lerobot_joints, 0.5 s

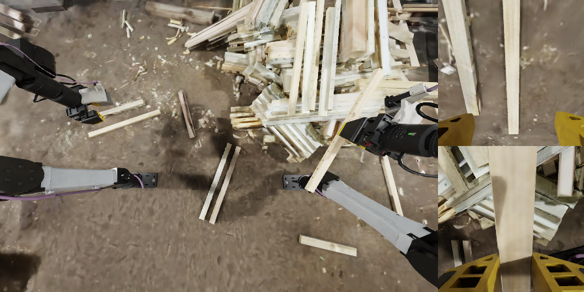R joints 19 61 86 -95 1 43, 162 -345 277, 33 11 -94, -36 -91 -23, 23. L joints 16 94 83 -78 -1 84, 280 485 148, 0 1 -100, -93 -38 -1, 61. Camera 72 1 606, 16 1 -99, 1 -100 -1
{"right_j1.pos": 19.3, "right_j2.pos": 61.0, "right_j3.pos": 86.2, "right_j4.pos": -94.9, "right_j5.pos": 0.6, "right_j6.pos": 42.6, "right_grip.pos": 24, "left_j1.pos": 16.2, "left_j2.pos": 94.0, "left_j3.pos": 82.7, "left_j4.pos": -78.3, "left_j5.pos": -0.6, "left_j6.pos": 84.3, "left_grip.pos": 65}

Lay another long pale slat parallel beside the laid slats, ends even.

{"right_j1.pos": 52.4, "right_j2.pos": 61.8, "right_j3.pos": 80.7, "right_j4.pos": -91.8, "right_j5.pos": 10.5, "right_j6.pos": 62.3, "right_grip.pos": 11, "left_j1.pos": 16.5, "left_j2.pos": 96.0, "left_j3.pos": 80.3, "left_j4.pos": -75.5, "left_j5.pos": -0.1, "left_j6.pos": 85.7, "left_grip.pos": 66}
